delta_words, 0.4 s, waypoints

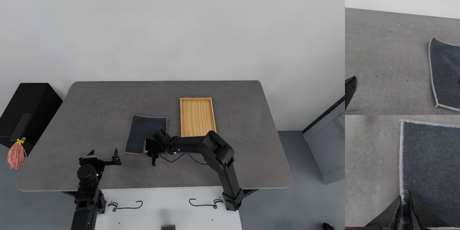R -142 965 385, -68 73 5, 7 -1 100, 9. L -333 868 354, 2 31 95, 99 -10 1, 114. Camera 981, 0 84 55, 100 0 0

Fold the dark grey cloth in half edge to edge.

R right 2 up 10 away 1 tipnear 1 cw 1 tipright 2 close 9
